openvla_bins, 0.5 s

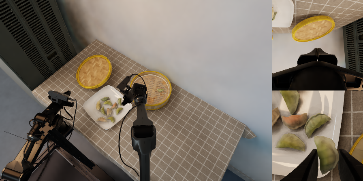R -54 48 1110, -31 25 92, 61 -69 39, 21. L -389 14 1052, 27 -58 77, -95 -31 11, 0. Camera 1061, 0 -52 -85

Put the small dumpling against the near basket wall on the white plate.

121 147 146 117 120 108 41 128 128 128 128 128 128 0
